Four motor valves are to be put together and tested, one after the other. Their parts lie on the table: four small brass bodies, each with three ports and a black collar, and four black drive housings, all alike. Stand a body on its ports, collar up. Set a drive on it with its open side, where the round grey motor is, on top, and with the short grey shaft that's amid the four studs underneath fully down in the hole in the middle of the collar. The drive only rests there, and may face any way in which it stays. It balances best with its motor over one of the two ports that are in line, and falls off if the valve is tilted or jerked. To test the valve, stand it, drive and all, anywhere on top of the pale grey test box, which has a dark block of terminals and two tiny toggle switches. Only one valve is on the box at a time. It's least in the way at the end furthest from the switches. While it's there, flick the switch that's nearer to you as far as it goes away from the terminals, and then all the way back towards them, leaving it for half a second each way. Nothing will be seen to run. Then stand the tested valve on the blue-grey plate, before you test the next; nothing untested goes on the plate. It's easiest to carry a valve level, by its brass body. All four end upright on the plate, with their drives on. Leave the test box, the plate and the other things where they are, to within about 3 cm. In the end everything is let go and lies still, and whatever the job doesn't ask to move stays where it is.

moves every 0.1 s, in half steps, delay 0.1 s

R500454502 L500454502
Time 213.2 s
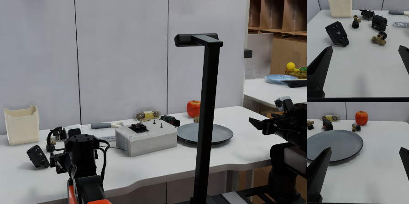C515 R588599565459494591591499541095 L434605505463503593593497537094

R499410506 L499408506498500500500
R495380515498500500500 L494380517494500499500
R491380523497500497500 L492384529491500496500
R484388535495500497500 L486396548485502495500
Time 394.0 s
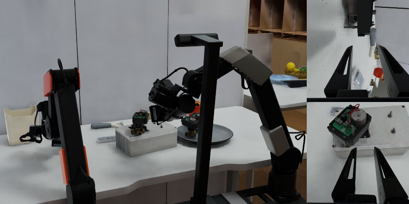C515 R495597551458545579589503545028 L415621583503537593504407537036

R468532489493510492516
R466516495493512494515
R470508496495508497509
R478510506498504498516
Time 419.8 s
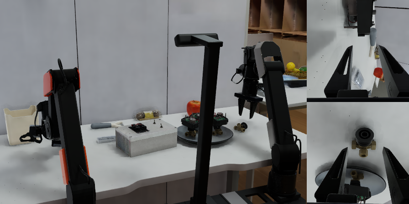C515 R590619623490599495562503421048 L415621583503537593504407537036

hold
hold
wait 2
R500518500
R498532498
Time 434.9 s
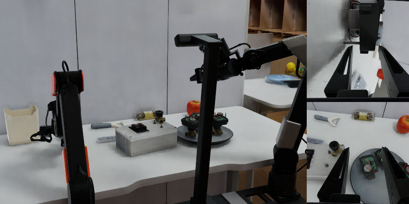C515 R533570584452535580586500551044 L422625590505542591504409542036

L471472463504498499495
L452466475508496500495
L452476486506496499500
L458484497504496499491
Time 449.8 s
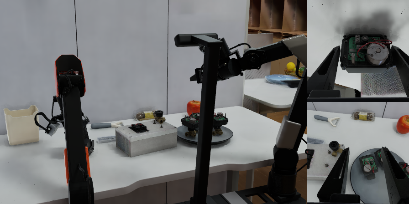C515 R533570584452535580586500551044 L436627558532595497512499599072

L502500500500500500479
L502500500500500500479
L502500500500500500488
L502500500500500500487
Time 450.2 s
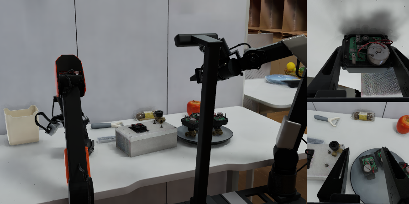C515 R533570584452535580586500551044 L437628558531595497512499599064

L500500500500500500487
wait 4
R526500514 L501484506503504503490
R553500528 L501466515507510508490
R557496531 L501464516509510508490
R560496525 L502470521510512510490
R565498522 L503474523511514515490
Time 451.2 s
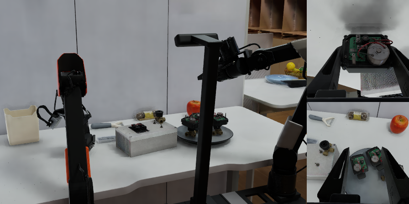C515 R541570588451535580585500552044 L437623560527596498517497598064

R578500525 L506474530515516516490
R552496515 L509472535519520518490
R525500507 L508468541522524523490
L512464548524526524490
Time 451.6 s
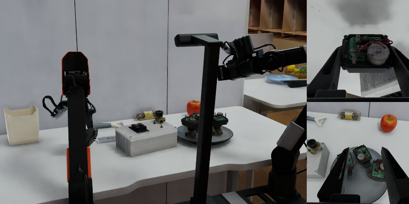C515 R551569591452534581586501551044 L437619565516599504530491595064

L516464549524524524490
L518464549524524524490
L522464550524524524490
L524462550526522524490
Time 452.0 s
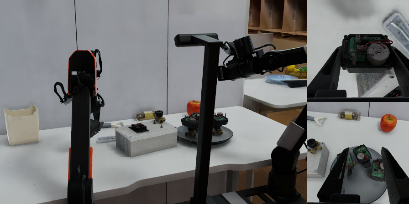C515 R551570591452534581586501551044 L440613574501599517547485587064

L526462551526522524490
L532462550526524524490
L534462550526522524490
L540464550526522524490
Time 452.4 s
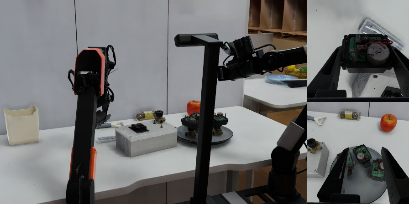C515 R551570591452534581586501551044 L445608584488594532563482576064

L543464548526522524490
L549466547526520524490
L552466544526520524490
L561470542526520524490
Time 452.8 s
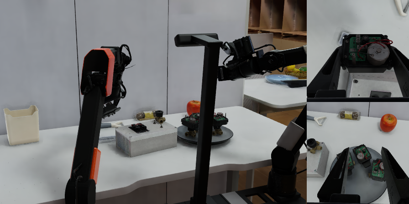C515 R551570591452534581586501551044 L453602593478584549576483563064

L563470540527518524490
L568472535526518524490
L571472530526516522490
L550482517517510514490
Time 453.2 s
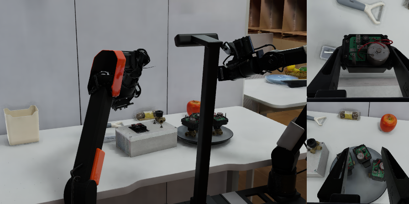C515 R551570591452534581586501551044 L465597601471570565585488550064

L551484511517508514490
L557482512520508519490
L555482512517510514490
L563486503517510514490
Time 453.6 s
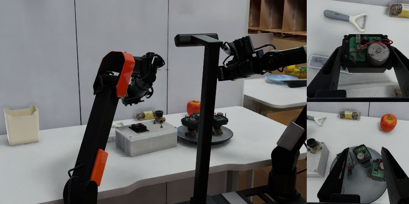C515 R551570591452534581586501551044 L475594604469558575590492543064

L559486501521506517490
L562490497519506514490
L557492492514506511490
L543494491512504509490
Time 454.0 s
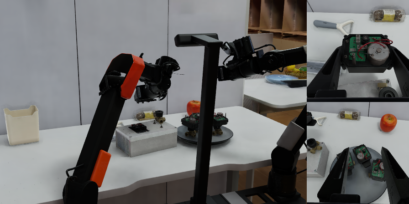C515 R551570591452534581586501551044 L486592604467545583592497539064

L533496491511502506490
L526496491509502506490
L520494494507502506490
L515494495505500503490
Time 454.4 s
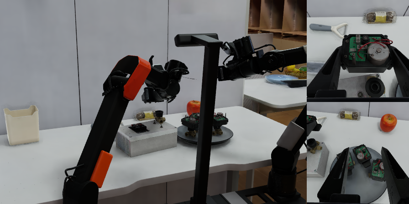C515 R551570591452534581586501551044 L493591602467538586593499536064

L513496497505500503490
L513496497505500503490
L513496497505500503490
L511496496
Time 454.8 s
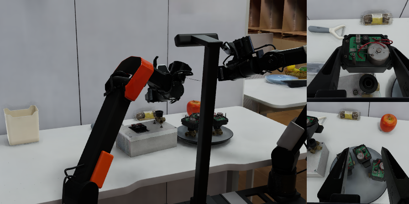C515 R551570591452534581586501551044 L496591601466535587593500536064

L506496499
L500496500
L498494502
L496494501
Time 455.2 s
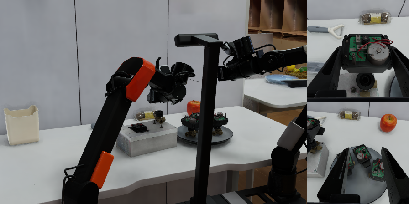C515 R551570591452534581586501551044 L498591601467534588594501535064

L496494501
L498494502
L498494502
L498496502
L498496502
hold
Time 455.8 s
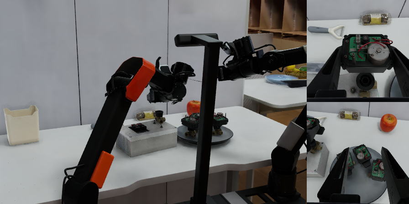C515 R551570591452534581586501551044 L497591601466534588593501536064

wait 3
L505504485
L512506472502500498490
L517508471
L516508473
L511508478498502498490
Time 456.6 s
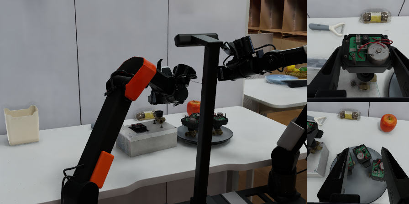C515 R551570591452534581586501551044 L499592597466533588593500536064

L508508481
L508508483
L507506487
L506508489
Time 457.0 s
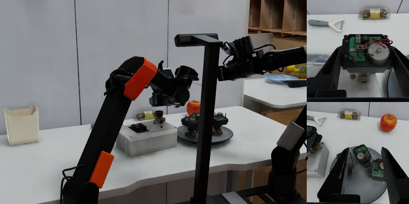C515 R551570591452534581586501551044 L500593594466534588593499536064

L506512491
L504514489
L504510493
L503506495
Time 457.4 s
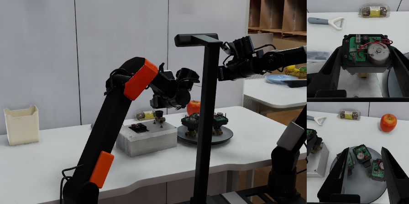C515 R551570591452534581586501551044 L500595593467534588593499536064

hold
hold
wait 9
L502502500500500498490
L502504498
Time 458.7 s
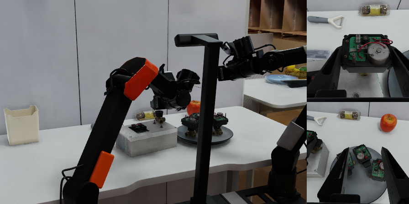C515 R551570591452534581586501551044 L501595592467534588593499536064

L502510498
L502512500
L502514500
L502514500
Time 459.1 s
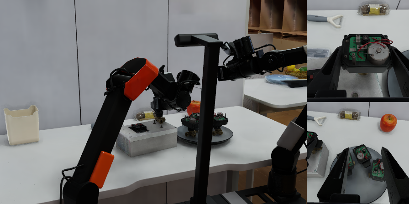C515 R551570591452534581586501551044 L501596592467534588593498536064

L500514500
L500514500
L500514502
L500512502
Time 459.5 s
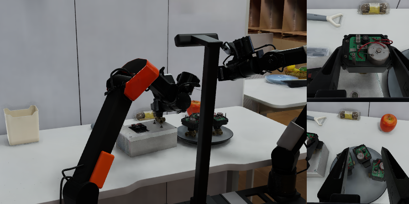C515 R551570591452534581586501551044 L501597592467534588593498536064

L500512502
L500512502
L500510502
L500508502
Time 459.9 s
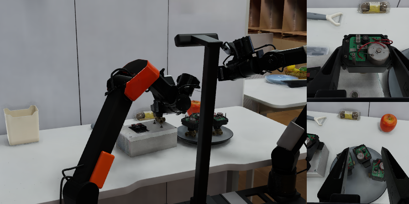C515 R551570591452534581586501551044 L501599592467534588593498536064

L500506502
L500506502
L500506500
L500506500
L500504500
L500504500
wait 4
L500502500498500502509
hold
L500504500
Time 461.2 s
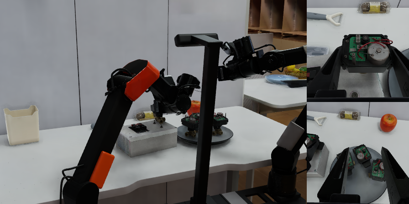C515 R551570591452534581586501551044 L501599592467534588593498536064

hold
hold
L500504500
L500504500500500500518
L500504500500500500518
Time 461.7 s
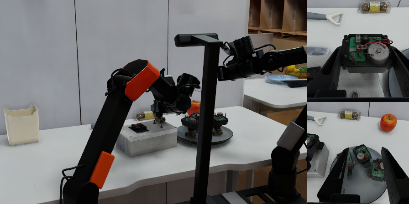C515 R551570591452534581586501551044 L501599592467534588593498536068

L500500500500500500511
L500492500
L500492500
L500494500
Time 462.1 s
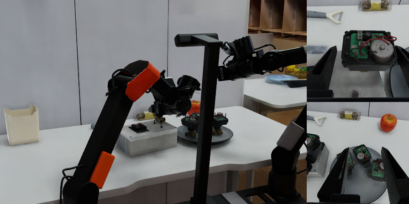C515 R551570591452534581586501551044 L501600592466534588593499536082

L500496500
L500496500
hold
L508490483
L514482464
R472512504500500500490 L507466450498504500500
R445526507498500500490 L493456445494506499500
R446530505497498497494 L484460460494502499500
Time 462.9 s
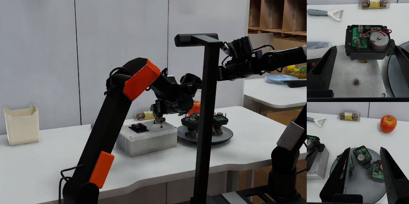C515 R549570592452533581586501551038 L502597586467536588594499535082

R445534498497500495489 L469460471490504498500
R441532497498502500489 L456464476486506497500
R430538493496498499493 L442458477486504497500
R433546490497498497492 L434456475488504497500
